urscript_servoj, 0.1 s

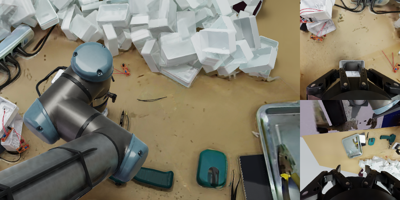R joints 46 -126 111 -95 -71 -42, 375 -312 403, 46 1 -89, -1 100 1, 88. L joints 68 -82 130 -136 -80 80, 449 264 25, 3 17 -98, 98 -21 0, 46. Camera 106 26 897, 44 10 -89, 23 -97 0
servoj([0.7963, -2.1917, 1.9417, -1.6641, -1.2433, -0.7258]) # right
rq_move(0) # right
servoj([1.1861, -1.4283, 2.2697, -2.3772, -1.3997, 1.3963]) # left
rq_move(121) # left

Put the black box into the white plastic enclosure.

rq_move(77) # left
